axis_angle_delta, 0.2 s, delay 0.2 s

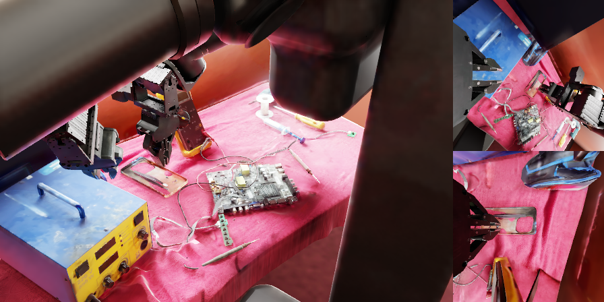R 411 -50 52, 0 1 -100, 1 -100 -1, 5. L 318 169 200, 32 -39 -86, -76 -65 1, 19. Camera -231 518 677, 50 -64 -58, -79 -62 0

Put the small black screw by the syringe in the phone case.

right position: 0.2 0.2 -1.6; rotation: -0.80 -0.08 0.60 0.3; gripper: 0.0
left gripper: 2.0
